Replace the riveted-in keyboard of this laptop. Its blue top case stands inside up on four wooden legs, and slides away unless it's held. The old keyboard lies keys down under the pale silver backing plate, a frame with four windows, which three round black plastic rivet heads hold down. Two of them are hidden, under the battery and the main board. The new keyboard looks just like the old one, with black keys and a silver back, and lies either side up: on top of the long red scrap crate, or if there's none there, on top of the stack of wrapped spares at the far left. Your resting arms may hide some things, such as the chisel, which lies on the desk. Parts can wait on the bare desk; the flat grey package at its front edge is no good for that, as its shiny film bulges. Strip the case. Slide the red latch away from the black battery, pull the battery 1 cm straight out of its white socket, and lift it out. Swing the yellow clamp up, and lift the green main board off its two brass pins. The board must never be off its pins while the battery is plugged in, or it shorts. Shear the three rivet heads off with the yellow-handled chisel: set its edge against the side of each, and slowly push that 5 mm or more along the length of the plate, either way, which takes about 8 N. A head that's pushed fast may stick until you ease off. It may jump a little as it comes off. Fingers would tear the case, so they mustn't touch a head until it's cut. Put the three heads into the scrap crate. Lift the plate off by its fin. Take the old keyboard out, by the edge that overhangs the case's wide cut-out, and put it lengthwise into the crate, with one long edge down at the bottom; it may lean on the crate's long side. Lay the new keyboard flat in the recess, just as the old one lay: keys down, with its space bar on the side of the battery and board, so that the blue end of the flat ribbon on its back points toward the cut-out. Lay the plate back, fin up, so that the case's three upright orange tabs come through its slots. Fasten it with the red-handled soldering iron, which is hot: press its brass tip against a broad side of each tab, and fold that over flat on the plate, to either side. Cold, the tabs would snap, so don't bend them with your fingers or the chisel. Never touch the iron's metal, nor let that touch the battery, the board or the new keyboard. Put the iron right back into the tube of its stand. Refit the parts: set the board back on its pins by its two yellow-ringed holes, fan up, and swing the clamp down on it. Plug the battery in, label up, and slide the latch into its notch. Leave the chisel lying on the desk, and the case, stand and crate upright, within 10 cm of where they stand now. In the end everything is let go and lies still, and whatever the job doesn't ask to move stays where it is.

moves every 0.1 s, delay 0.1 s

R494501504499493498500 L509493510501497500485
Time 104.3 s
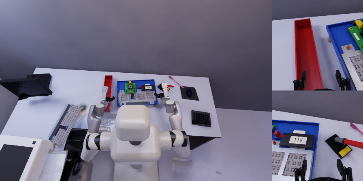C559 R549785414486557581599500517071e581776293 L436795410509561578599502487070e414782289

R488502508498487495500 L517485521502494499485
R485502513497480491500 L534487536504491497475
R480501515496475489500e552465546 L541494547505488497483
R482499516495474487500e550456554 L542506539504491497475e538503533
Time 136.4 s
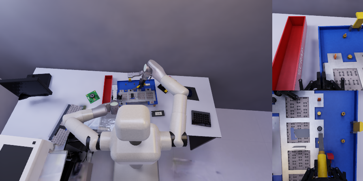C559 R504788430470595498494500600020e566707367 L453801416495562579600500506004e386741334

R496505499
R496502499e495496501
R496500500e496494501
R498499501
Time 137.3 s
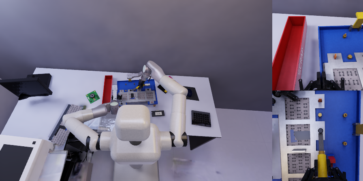C559 R503790430470595498494500600020e565707367 L453801416495562579600500506004e386741334

R495498499
R494499498
R493499498
R493499498e495494500
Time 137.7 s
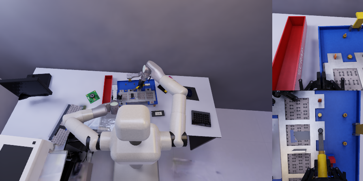C559 R502790430471596499495500600020e564707367 L453801416495562579600500506004e386741334

R492499498e495493500
R494498498
R494498498
R495499498
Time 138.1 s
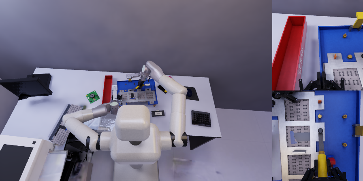C559 R501790429470595498495500600020e563705367 L453801416495562579600500506004e386741334

R497499499
hold
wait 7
R503497501
R506494501
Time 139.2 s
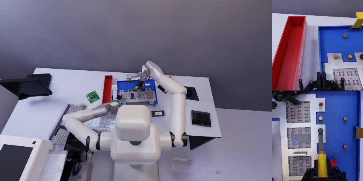C559 R500789429470595498494500600020e564705367 L453801416495562579600500506004e386741334

R510487502
R513481503
R520477504501500501490
R526475503
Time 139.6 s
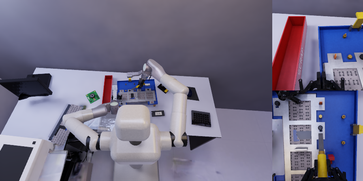C559 R504783430469595498493500600020e568702366 L453801416495562579600500506004e386741334

R542479503502501503490
R553483504503501505490
R562500505502502505490
R562514504502501505490
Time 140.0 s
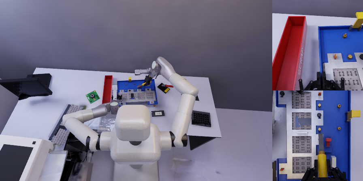C559 R521776431463593502493496600020e580699361 L453801416495562579600500506004e386741334

R561526501501501504490
R561530501501502504490
R550523501500502503490
R540516500500502502490
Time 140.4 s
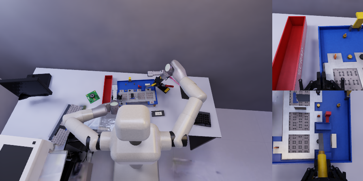C559 R543785432457590504493493600020e591703357 L453801416495562579600500506004e386741334

R521508500
R511505499
R503503499
R503503498
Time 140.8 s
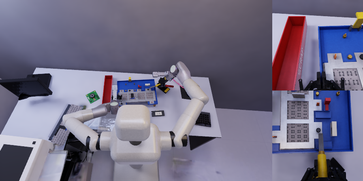C559 R547786433456590504494492600020e593705355 L453801416495562579600500506004e386741334

R502503498
R502502498
R503502499
R503502499
R503502499
R503502499
R503502499
R503502499
R503502499
R503507499
R502510499
R501513499
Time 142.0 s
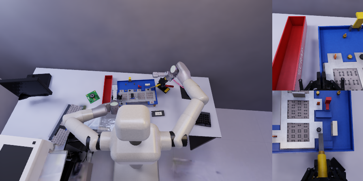C559 R548788432456590504494493600020e593706355 L453801416495562579600500506004e386741334

R500513499
R499512498
R498510499
R497507499
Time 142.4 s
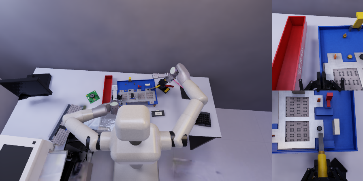C559 R548791432456590504495493600020e593707356 L453801416495562579600500506004e386741334

R496504499
R496502499
R496501498
R496501499e497494502
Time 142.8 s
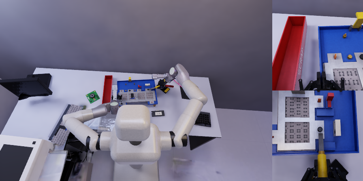C559 R546792432456590504494493600020e593707356 L453801416495562579600500506004e386741334

R497500499e496494502
R498500499
R497500499
R496500499
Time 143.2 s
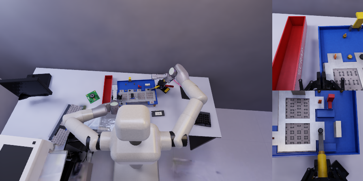C559 R546792432457590504495493600020e592706356 L453801416495562579600500506004e386741334

R495500499
R495500499
R494500499
R493500498
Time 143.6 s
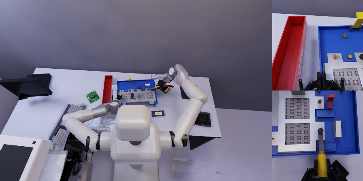C559 R546792432457590504495493600020e592706356 L453801416495562579600500506004e386741334

R493500498
R494500498
R495500498
R495500498
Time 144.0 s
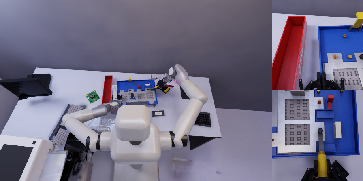C559 R545792431457590504495493600020e592706356 L453801416495562579600500506004e386741334

R496500499
R497500499
hold
R503500501
